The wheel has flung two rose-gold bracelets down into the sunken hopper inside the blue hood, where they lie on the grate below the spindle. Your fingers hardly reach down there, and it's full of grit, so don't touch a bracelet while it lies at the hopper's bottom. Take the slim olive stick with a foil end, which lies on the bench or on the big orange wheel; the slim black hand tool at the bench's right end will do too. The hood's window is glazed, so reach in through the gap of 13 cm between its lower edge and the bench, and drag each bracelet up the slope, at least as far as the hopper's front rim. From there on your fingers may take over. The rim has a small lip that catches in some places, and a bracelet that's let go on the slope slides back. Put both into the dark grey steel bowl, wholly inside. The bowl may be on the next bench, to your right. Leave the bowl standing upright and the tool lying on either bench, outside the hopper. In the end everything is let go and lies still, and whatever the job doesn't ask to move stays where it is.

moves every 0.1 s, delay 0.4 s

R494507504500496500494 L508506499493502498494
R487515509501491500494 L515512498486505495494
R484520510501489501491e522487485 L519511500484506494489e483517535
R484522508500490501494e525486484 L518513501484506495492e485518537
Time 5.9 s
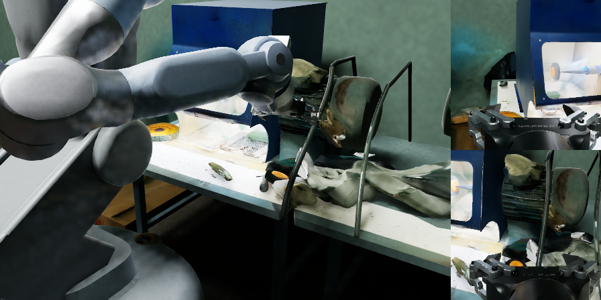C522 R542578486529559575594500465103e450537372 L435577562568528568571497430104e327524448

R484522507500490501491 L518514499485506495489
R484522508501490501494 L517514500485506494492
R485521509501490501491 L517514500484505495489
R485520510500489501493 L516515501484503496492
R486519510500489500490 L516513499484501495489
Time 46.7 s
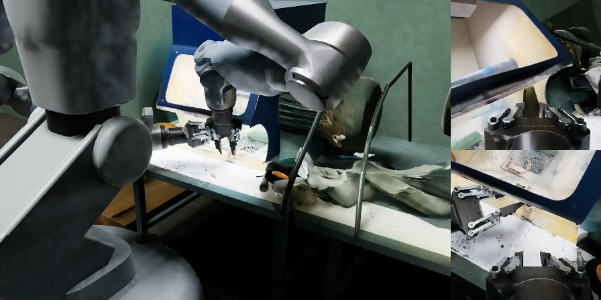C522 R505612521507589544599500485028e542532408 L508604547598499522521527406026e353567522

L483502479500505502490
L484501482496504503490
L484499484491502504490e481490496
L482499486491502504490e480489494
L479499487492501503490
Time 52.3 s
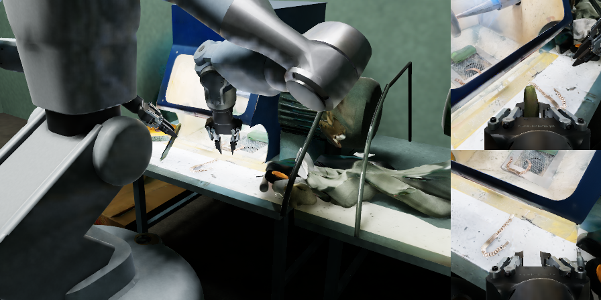C522 R505612521507589544599500485028e542532408 L471608546575565507510500400026e324539536

L490491506496493489490
L491495505496492487490
L488502505494491487490
L486504506494491487490
L486504507494491487490
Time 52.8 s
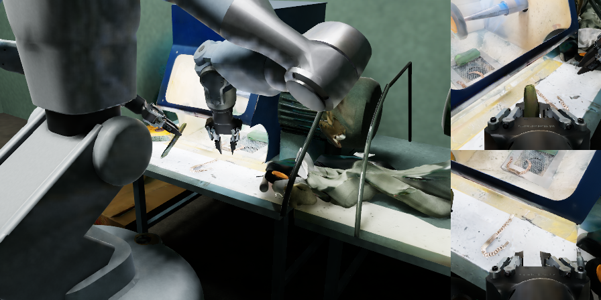C522 R505612521507589544599500485028e542532408 L473606548580559509515496401026e325539536

L486504506494491487490
L488503506494491487490
L488503506494491486490
L488502507494491486490
L487504507494491486490
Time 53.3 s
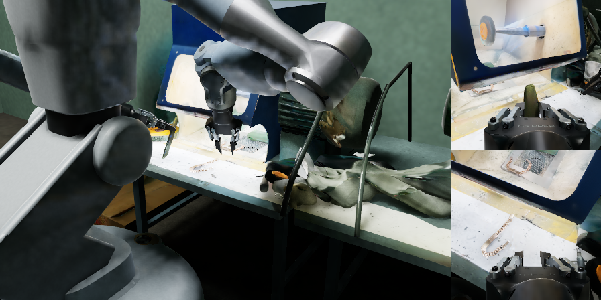C522 R505612521507589544599500485028e542532408 L468604551591537518527481406026e319536529

L489503507495491487490
L490504505496492490490
L492502504496494492490e504513472
L493501505496495492490e505513469
L492501507497494491490
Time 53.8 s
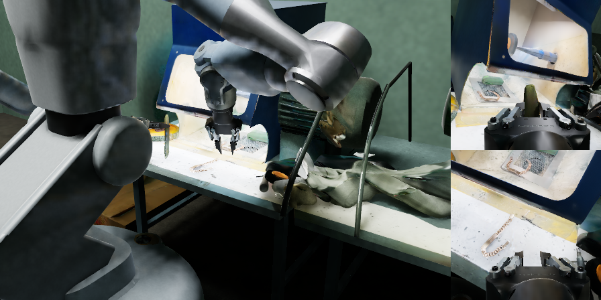C522 R505612521507589544599500485028e542532408 L463603555594515531534464413026e319540520

L492501507497494491490
L494502504497496494490e507510473
L497501501499498498490e504506478
L497501502
hold
